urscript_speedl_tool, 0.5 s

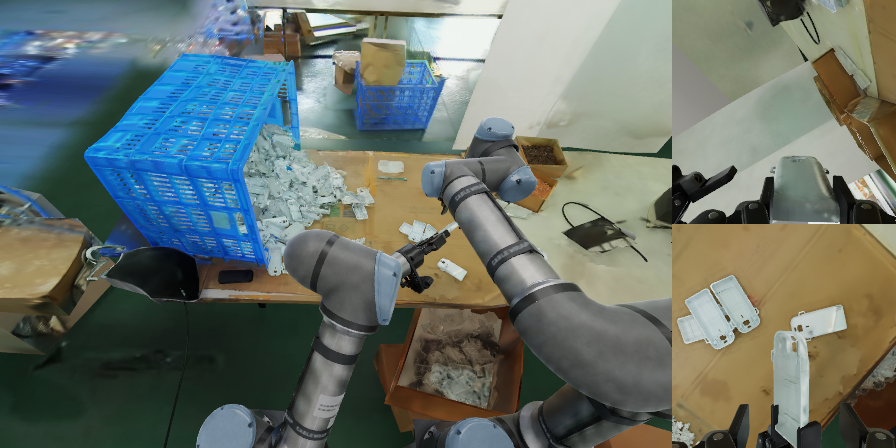R 362 728 609, 0 100 -1, 60 0 -80, 64. L 338 781 587, 80 0 60, -31 86 41, 44. Camera 982, 2 78 63, 100 -2 0

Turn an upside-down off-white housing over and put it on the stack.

speedl(in_tool([0.000, 0.000, 0.001, 0.00, 0.00, 0.00]), a=5) # right
rq_move(68) # right
speedl(in_tool([0.000, 0.000, 0.000, 0.00, 0.00, 1.69]), a=5) # left
rq_move(246) # left
